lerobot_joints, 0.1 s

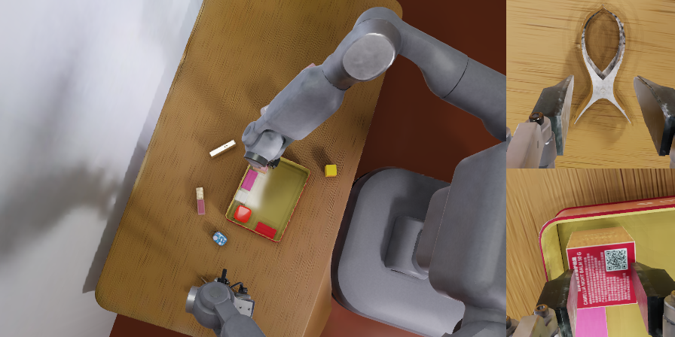R joints -143 -81 65 74 -103 35 27, 494 -69 49, 0 0 -100, -99 11 0, 37. L joints -25 -40 84 -82 31 -46 48, 489 322 82, 0 0 -100, -12 99 0, 42. Camera 445 180 1448, 5 -16 -99, -95 -31 0
{"right_j1.pos": -143.3, "right_j2.pos": -80.9, "right_j3.pos": 65.5, "right_j4.pos": 74.5, "right_j5.pos": -102.6, "right_j6.pos": 34.9, "right_j7.pos": 26.6, "right_grip.pos": 42, "left_j1.pos": -24.6, "left_j2.pos": -40.1, "left_j3.pos": 84.0, "left_j4.pos": -82.1, "left_j5.pos": 30.6, "left_j6.pos": -45.5, "left_j7.pos": 48.5, "left_grip.pos": 48}

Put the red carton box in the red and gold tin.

{"right_j1.pos": -143.7, "right_j2.pos": -81.7, "right_j3.pos": 65.5, "right_j4.pos": 73.2, "right_j5.pos": -102.7, "right_j6.pos": 34.7, "right_j7.pos": 27.2, "right_grip.pos": 40, "left_j1.pos": -24.6, "left_j2.pos": -40.1, "left_j3.pos": 84.0, "left_j4.pos": -82.1, "left_j5.pos": 30.6, "left_j6.pos": -45.5, "left_j7.pos": 48.5, "left_grip.pos": 47}
